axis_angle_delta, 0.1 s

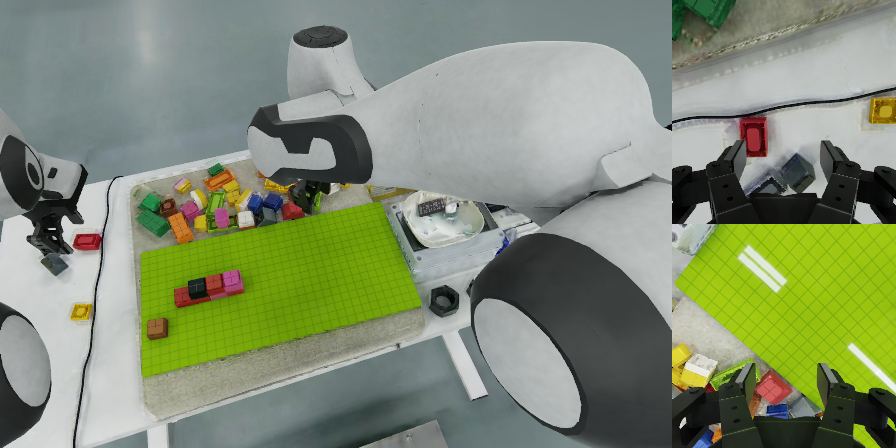R 641 -102 170, 1 5 -100, -68 73 3, 50. L 735 374 101, 3 3 -100, -97 25 -2, 60. Camera 150 0 809, 54 -15 -82, -27 -96 0

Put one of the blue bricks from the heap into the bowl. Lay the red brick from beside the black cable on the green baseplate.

right position: 3.6 3.1 -1.3; rotation: -0.59 0.14 0.80 4.9; gripper: 5.0
left position: 3.8 0.9 -2.8; rotation: -0.54 -0.48 -0.69 2.0
